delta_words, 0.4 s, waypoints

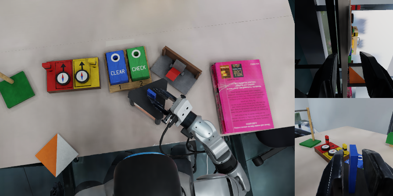R 15 744 184, -79 -4 61, 61 0 79, 22. L -289 923 -72, -4 1 100, 0 -100 1, 28. Camera 921, 0 97 23, 100 0 0

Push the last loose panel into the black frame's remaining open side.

R left 1 down 2 near 1 tipaway 0 open 1 L left 3 up 1 away 42 tipaway 0 close 1
